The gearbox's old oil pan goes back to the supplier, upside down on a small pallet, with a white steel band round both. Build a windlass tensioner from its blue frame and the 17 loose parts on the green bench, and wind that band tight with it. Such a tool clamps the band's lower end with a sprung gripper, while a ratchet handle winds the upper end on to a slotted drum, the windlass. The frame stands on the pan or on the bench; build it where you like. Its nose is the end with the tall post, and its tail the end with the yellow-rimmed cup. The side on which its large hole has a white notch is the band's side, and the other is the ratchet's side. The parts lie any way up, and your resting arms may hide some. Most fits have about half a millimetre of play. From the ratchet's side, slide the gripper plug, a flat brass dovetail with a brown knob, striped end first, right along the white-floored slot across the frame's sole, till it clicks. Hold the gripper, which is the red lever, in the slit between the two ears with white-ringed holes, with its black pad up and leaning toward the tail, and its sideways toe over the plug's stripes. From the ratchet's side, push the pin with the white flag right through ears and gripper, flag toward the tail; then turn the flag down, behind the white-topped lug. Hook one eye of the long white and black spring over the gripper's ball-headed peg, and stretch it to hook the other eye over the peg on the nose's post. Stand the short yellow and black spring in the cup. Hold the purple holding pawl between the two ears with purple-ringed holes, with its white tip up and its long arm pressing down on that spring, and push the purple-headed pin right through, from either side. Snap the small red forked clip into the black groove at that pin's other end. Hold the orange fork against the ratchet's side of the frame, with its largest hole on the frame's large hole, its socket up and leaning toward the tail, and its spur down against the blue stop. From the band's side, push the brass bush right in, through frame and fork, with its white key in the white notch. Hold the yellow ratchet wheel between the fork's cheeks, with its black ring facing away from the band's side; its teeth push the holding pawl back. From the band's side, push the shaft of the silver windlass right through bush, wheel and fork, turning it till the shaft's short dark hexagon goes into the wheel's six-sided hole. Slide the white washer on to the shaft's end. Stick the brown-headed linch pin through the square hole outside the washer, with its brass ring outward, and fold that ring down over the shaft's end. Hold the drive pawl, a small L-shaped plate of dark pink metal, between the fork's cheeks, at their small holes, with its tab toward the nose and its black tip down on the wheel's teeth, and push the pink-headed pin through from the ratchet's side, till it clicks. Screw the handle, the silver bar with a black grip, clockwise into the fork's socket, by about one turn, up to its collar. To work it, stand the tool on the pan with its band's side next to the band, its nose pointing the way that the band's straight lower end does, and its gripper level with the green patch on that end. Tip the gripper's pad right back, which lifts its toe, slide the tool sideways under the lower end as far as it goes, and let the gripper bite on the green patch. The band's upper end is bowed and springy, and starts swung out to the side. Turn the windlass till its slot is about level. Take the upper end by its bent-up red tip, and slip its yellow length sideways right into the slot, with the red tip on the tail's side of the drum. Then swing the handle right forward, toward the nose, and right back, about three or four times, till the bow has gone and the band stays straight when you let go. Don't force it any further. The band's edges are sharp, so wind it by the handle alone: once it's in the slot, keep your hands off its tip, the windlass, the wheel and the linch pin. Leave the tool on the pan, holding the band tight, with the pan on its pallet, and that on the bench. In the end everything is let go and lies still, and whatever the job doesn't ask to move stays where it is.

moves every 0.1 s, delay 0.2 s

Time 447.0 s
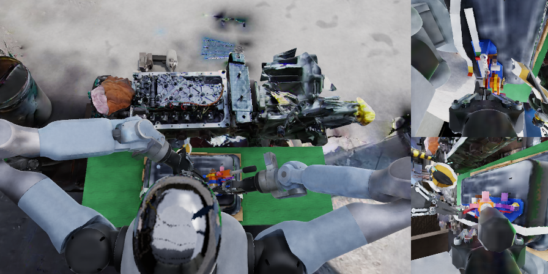C567 R508775314420561497560580504030e617657288 L499762320568568473519519596005e370674315

R497499490 L487495502
R498500492 L490494503
R498500494 L492493503
R499500495499499500490 L494493504
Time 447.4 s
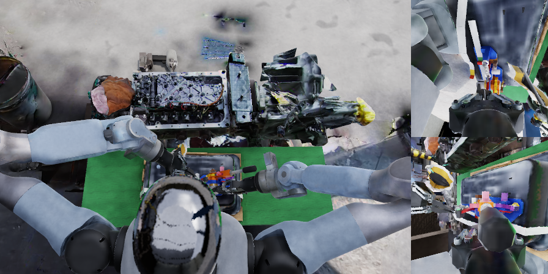C567 R508775314420561497560580504030e617657288 L494761321568568473519519596005e366674310

R498499494 L497495503
R499499495 L498496503
R499500496 L497495503
R499500497 L496495504
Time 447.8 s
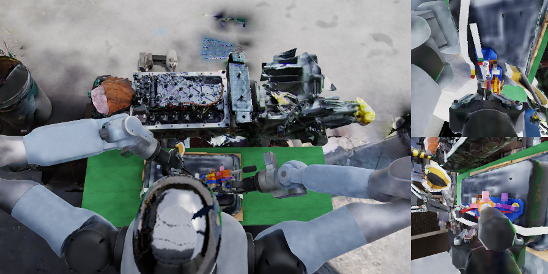C567 R509775314421561497561579504030e617657288 L492759321568568473520519596005e365674308

R499500498500500500490 L496495504
R499500499 L496495504
R499499499 L498496504
L499498504
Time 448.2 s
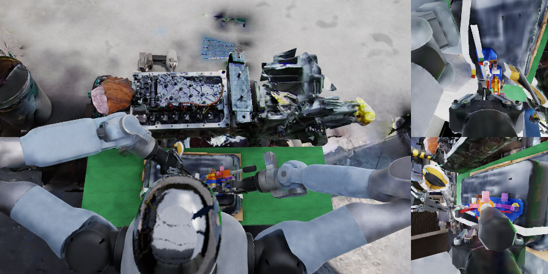C567 R509775315421561497561579504030e617657288 L491758321568568472520519596005e364674306

L500499503
R500499498500500501514 L500499503
R500499498500500501510 L500499502
R499500499499500500508 L500499502
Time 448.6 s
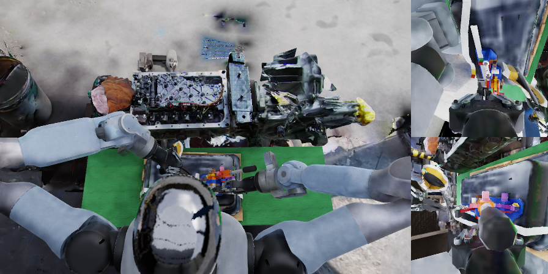C567 R509775315421561497561580504030e617657288 L491757322568568473520519596005e364674306

L500499502
L500499502
L500499502
L500499502
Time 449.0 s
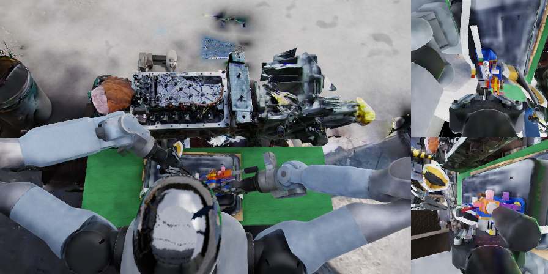C567 R508774314420560497560580504038e617657288 L491757322568568473520519596005e364674306

hold
hold
hold
hold
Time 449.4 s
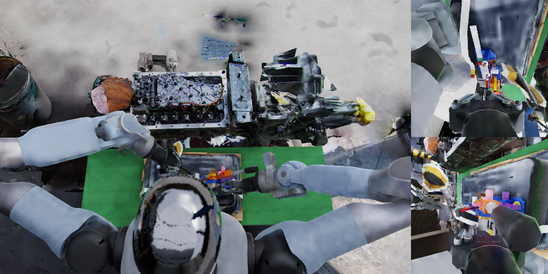C567 R508775314420560497560580503038e616655286 L491757322568568473519519596005e364674306

R513489500502499499500
R525477499504497497500
R517475499509493493500
R505480497512490490500e480459488
R498484493512488490500e475461497
R498487493511487490500
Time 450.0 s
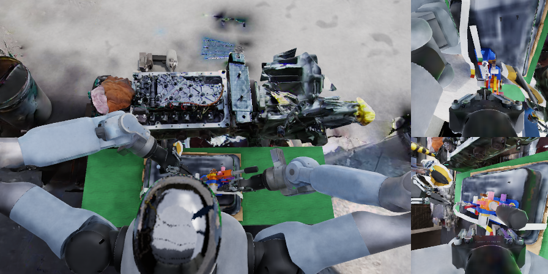C567 R515767314427568497567573517038e614646279 L491757322568568473519519596005e364674306

R497490493510486490489
R497491494510485489489
R497494494509485489492e474474504
R496496494509485490500e472475507
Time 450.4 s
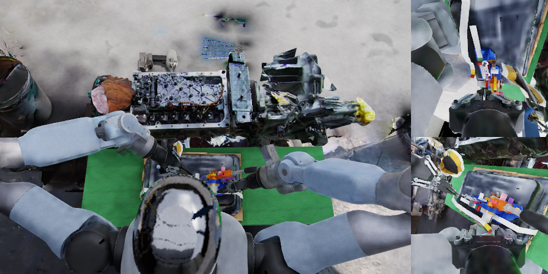C567 R515763312439579495571558540030e604633278 L491757322568568473519519596005e364674306

R497499494508484490500
R496500493508484490500
R496503494507484489500
R496504492506484489500e466481515
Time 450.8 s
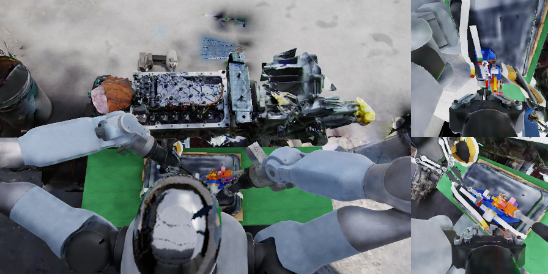C567 R514763311452588494568541562028e593624281 L491757322568568473519519596005e364674306

R497506493506484489500e463482516
R496507493506484489500
R496508492505483489500
R496508492504483489500
